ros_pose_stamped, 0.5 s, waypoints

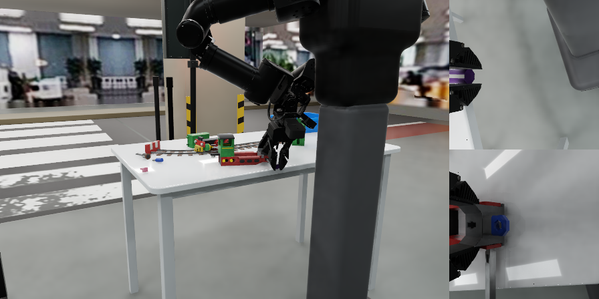R 287 112 48, 15 50 -86, -95 31 1, 48. L 147 153 27, 24 -9 -97, 31 95 -1, 18. Camera -729 828 344, 86 -46 -23, -47 -88 0
right_pose: {position: {x: 0.2869, y: 0.1118, z: 0.0483}, orientation: {x: -0.566, y: 0.779, z: 0.162, w: 0.215}}
right_gripper: {position: 0.0478}
left_pose: {position: {x: 0.1469, y: 0.1529, z: 0.0273}, orientation: {x: 0.156, y: 0.979, z: -0.024, w: 0.126}}
left_gripper: {position: 0.0176}

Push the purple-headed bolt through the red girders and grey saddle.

right_pose: {position: {x: 0.2925, y: 0.1117, z: 0.0483}, orientation: {x: -0.564, y: 0.780, z: 0.157, w: 0.219}}
right_gripper: {position: 0.0027}
left_pose: {position: {x: 0.1469, y: 0.1540, z: 0.0266}, orientation: {x: 0.154, y: 0.980, z: -0.023, w: 0.121}}
left_gripper: {position: 0.0000}
